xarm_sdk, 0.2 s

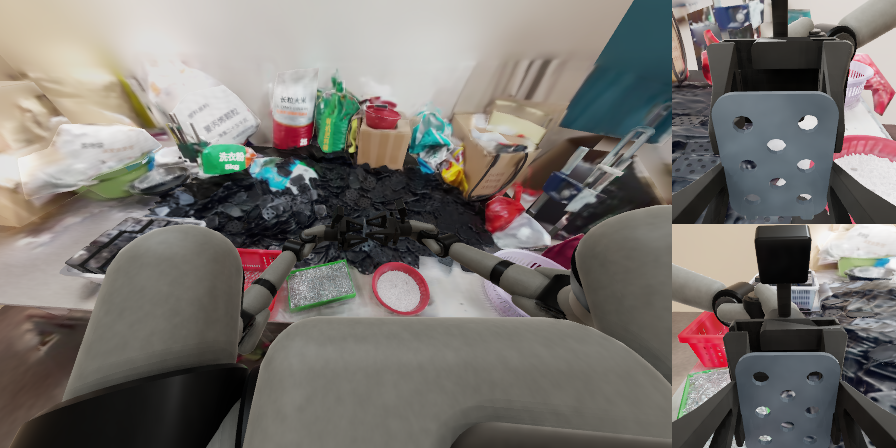R 492 -47 216, 2 100 -1, 100 -2 -1, 56. L 492 -36 190, -1 -100 0, -100 1 -1, 54. Base. Camera 64 58 678, 70 0 -72, 0 -100 0
right.set_servo_cartesian([491.7, -47.2, 216.4, -140.0, -89.1, 49.0])
right.set_gripper_position(524)
left.set_servo_cartesian([491.8, -35.9, 189.9, -96.9, -89.5, -173.6])
left.set_gripper_position(510)
base.move(0.0, 0.0, 0.0)

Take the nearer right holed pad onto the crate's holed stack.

right.set_servo_cartesian([490.3, -43.9, 218.8, -124.8, -89.5, 34.3])
right.set_gripper_position(649)
left.set_servo_cartesian([492.0, -35.6, 187.6, -133.7, -89.5, -136.6])
left.set_gripper_position(424)
